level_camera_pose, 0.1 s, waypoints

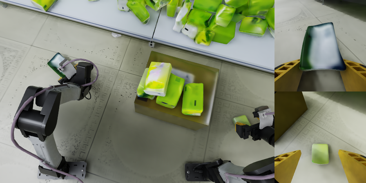R 478 815 140, -20 75 63, 95 0 31, 93. L -346 868 390, -63 52 58, 68 1 73, 76. Camera 891, 0 95 32, 100 0 0
R619704285480575563595500531093 L414717347437552558568501573076

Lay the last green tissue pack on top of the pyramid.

R619704285479575563595500531094 L415710346437554557567501574036
